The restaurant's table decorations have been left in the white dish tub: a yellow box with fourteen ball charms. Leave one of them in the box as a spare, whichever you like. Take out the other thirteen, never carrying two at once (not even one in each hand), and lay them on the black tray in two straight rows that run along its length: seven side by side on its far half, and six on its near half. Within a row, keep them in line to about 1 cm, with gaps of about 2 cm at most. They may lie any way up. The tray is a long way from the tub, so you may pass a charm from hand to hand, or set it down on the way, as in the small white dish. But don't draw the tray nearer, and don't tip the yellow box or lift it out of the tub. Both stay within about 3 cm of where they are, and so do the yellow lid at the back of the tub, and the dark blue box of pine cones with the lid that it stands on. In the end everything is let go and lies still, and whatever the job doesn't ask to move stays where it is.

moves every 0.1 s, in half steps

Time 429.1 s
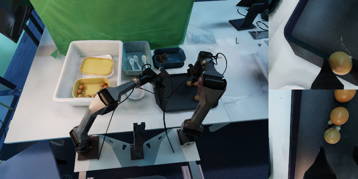C560 R598707388500600502526502403051 L544704368538590523555498417036

L591610497503496495490
L555590500
L531566502506500499490
L517534505506502497517
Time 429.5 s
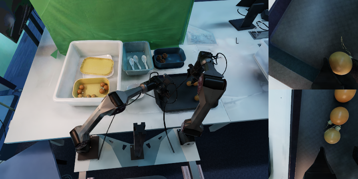C560 R598707388500600502526502403051 L551718367538590523557497418036

L513514504506504497517
L508512501506504499510
L504514499
L504514499
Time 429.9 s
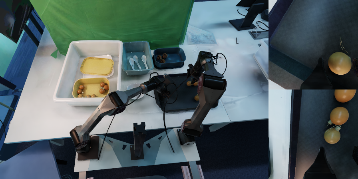C560 R598707388500600502526502403051 L552719368539589524557497418051

L504512499
L499484496
L494460491
L459418489498492502500
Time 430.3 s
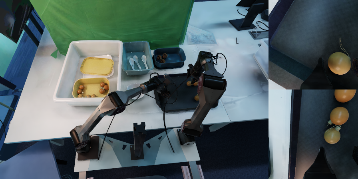C560 R598707388500600502526502403051 L552717367539589525557498418051

L426384485496482501500
L384386489494470501500
L357404496492462501500
L338426503490456502500
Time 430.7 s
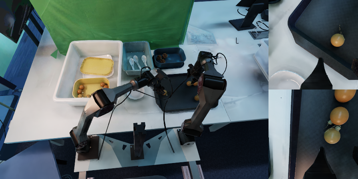C560 R598707388500600502526502403051 L535699365535589528568496427051

L332434505488456502500
R480500491 L333434500488456502500
R461500485 L335434498488456502500
R417502467498500500506 L333438496489456504500
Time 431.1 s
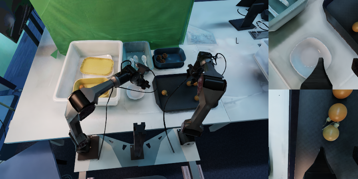C560 R595707386500600502525502403053 L509687365528591530584493446051

R382504455498498500506 L330444495489456504500
R360506445498498500507 L326456491489458504500
R355506443500500500505 L323468490489458504500
R358506445500500500506 L326480485488458502500
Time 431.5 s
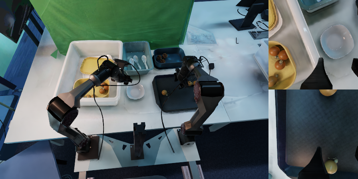C560 R572706376499600499526499403061 L480679365518593532594493468051

R362506446 L330488484488458502500
R392506457 L365494484488468500500
R421506468500502498500 L395496485490476500500
R460506483 L443498486494488499500
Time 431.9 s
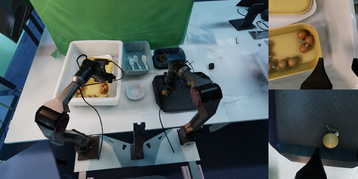C560 R554707370499600499525499403064 L460677365512594531599492486051

R484506493 L473500489496496501500
R498504498 L492500489
R500504498 L496502491
R502506500 L496502491
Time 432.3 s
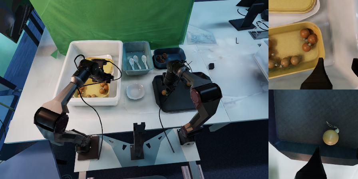C560 R552707369499600499524499403064 L457677364512594531599492488051

R502506500 L496500491
R502504500 L497500492
L499500494
hold
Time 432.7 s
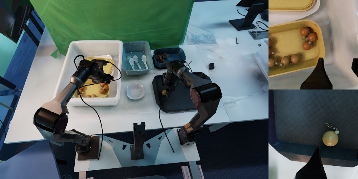C560 R553707369500600499525499403064 L457677363512595530599492488051

hold
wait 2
R499518504 L489514504498504498500
R496534509 L475528509495510497500
R496564509 L452562517493524495500
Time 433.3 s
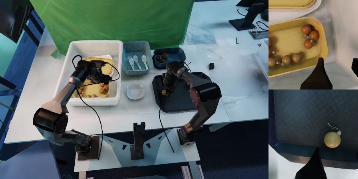C560 R553709370500600500525500403064 L455679363513595528599491486051

R497588507 L438590526495536493500
R499578504500500500492 L434614530493544493500
R498558502500500500492 L439626532493546493500
R498530502500500500467 L456604526495534495500
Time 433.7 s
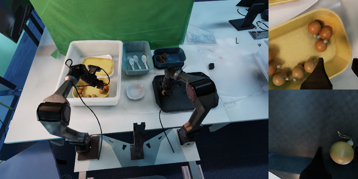C560 R552721371500600500525500403051 L442697366523596517592484464051

R498516500500500500470 L471580520499522496500
R500508500498500500484 L488544514502510498500
R500506498498500498492 L496522511
R503482495498500498492 L498512509
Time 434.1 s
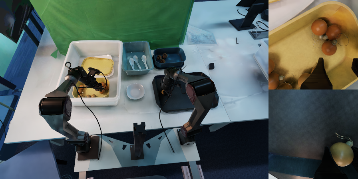C560 R552722371500600500525500403036 L440703367526595515589483457051

R507458495498500500492 L497510507
R554442484 L497510507
R598434472 L499508504
R639456460 L498506502
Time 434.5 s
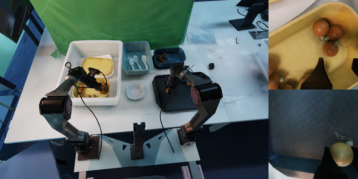C560 R562713369500600502525502403036 L440705367526595515589483457051

R657482449
R659498444494498501490
R657504445
R615520461
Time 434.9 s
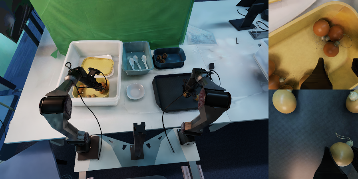C560 R587713362501600500525500403036 L440705368526595515589483458051

R573534474
R533528490
R512516498
R502506502
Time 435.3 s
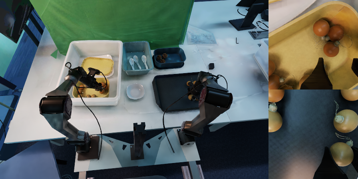C560 R595717358501600499527499404036 L440705368526595515589483458051

hold
hold
R500518502 L503516506502510502500
R502534502 L506534509505522505500
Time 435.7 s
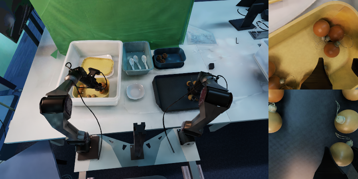C560 R595718358500600499526499404036 L440706368526595515588483455051

R502532502 L513558514507526505500
R502522502 L519572515507526505500
R500510502502502500517 L521560512507518503500
R500504502500502500517 L518544511504510501500
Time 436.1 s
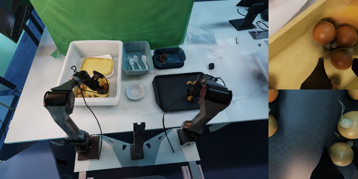C560 R596722358500600499526499403045 L441717370526596515582486445051

R500490500500502500511 L512520508502504502476
R500476500 L509508504502504500476
R500446502 L508500501500502500488
R500418502 L506500499500502500492
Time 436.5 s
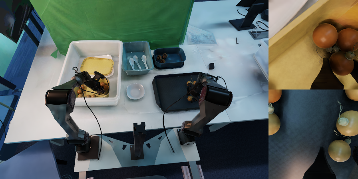C560 R596719358500600500526500404051 L442719371526595515582487444036

R500420502 L501478496500502500492
R500434498 L497458492500502500492
R502462498 L488408488502506500490
R502478498 L479362488506508499490
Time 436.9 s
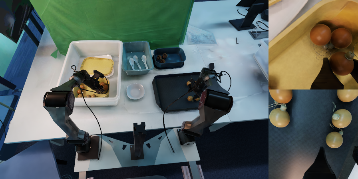C560 R595709359499600500526500404051 L441712370527595515580487442036

R502486500 L483336497512518498490
R502488500 L488330502516526497490
R502488502 L494362503520526498490
R502488502 L498394502522520500490
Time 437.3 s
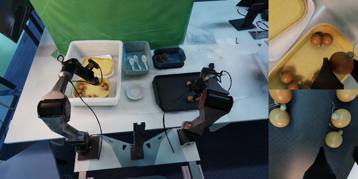C560 R595709359499600500526500403051 L440688371530593520573491432036

R502490500 L502438498514510499490
R502494500 L502464500508504499490
L502478498
L500482498
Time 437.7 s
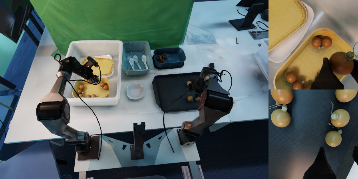C560 R595708359499600500525500403051 L440684372531592523571494430036

L500482498
L500482498
L502486498
L500490498
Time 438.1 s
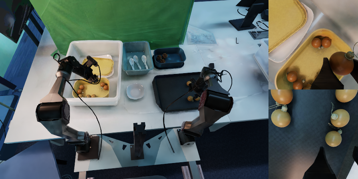C560 R595708359499600500525500403051 L440682371532592524571494430036

L500496498
hold
hold
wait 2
L522494500
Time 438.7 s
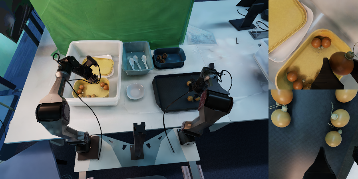C560 R595708359499600500525500403051 L440682371532592524571494430036

L547488500502502500490
L593478497502504500490
L626472497502506500490
L648474497502506500490
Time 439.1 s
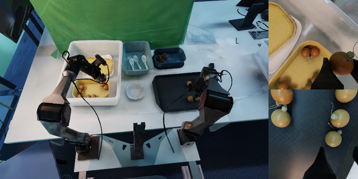C560 R596708359499600500525500403051 L452679370533591523568494427036

L654480498504504499490
L659500501504502499490
L660514505504502499490
L660532505504502499490
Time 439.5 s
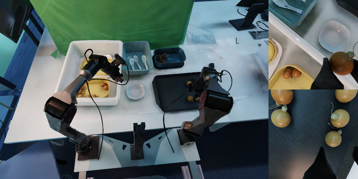C560 R596708359499600500525500403051 L482676368535591523564495423036

L658544506504504499490
L656560506504504499490
L654568506506504499490
L654574506506504499490
